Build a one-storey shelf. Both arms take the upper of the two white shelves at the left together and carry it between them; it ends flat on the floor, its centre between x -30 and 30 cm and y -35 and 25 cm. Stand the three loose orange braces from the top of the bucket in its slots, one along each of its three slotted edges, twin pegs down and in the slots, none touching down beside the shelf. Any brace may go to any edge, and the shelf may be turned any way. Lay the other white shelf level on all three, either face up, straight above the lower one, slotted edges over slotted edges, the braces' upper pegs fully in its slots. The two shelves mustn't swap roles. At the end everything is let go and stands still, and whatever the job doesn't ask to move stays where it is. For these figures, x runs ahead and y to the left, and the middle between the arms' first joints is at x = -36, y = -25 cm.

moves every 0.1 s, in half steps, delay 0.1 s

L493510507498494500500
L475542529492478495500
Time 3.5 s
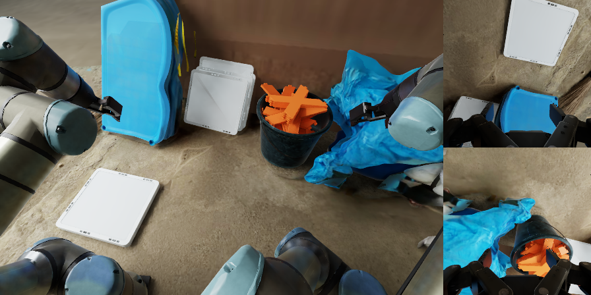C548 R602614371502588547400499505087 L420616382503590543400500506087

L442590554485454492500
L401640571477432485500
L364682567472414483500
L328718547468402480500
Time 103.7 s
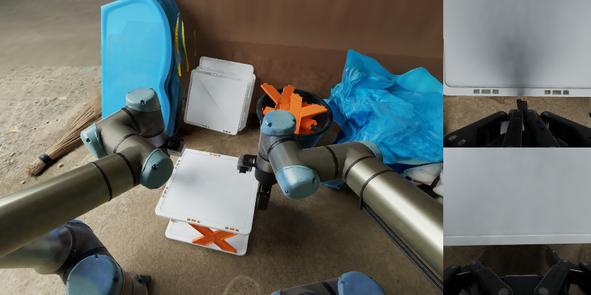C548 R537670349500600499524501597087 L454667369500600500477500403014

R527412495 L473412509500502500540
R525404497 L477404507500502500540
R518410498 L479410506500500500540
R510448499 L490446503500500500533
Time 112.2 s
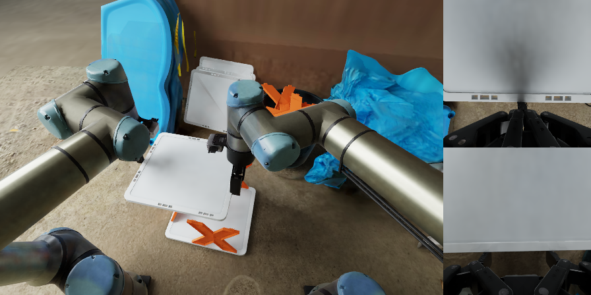C548 R516654352500600499524501597087 L439651370499600500477500403000

R490496501 L500496500
R490496503 L500496500
R490496503 L500496500
R490496501 L500494500
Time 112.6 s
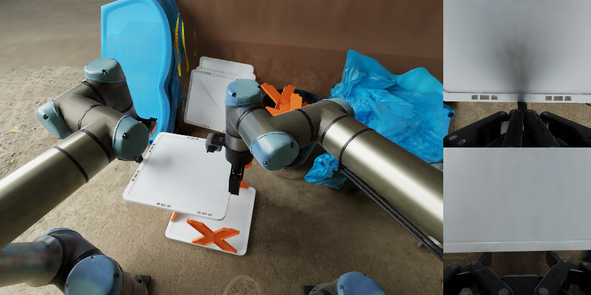C548 R515654352500600499524501597087 L438651370499600500477500403000

R490496501 L500494500
R488494501 L498494500
R488496501 L498496500
R490496501 L500496498
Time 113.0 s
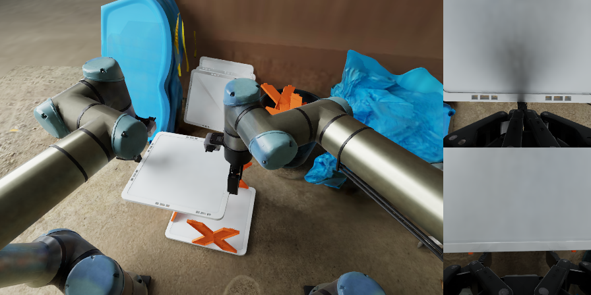C548 R514654352500600499524501597087 L437650370499600500477500403000

R492498501 L502496498
R494498501 L504496498
R494498501 L504498500
R494498501 L504498500
R494498501 L504498500
R494498501 L504498500
R494498501 L504498498
R494498501 L504498498
R484498502 L496498502
R473498503 L486500502
R463498504 L475500503
R461498506 L473498503
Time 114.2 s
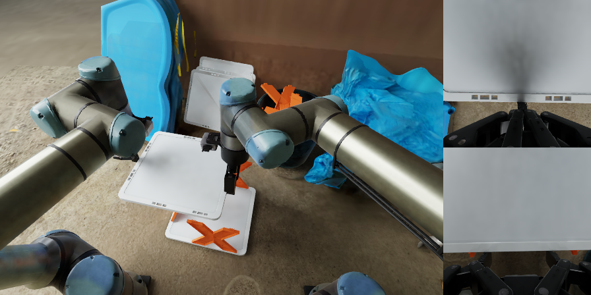C548 R511654352500600499524501597087 L434650370499600500477500403000

R459498505 L472498503
R459496505 L472500503
R463496504 L475500503
R463498506 L475500503
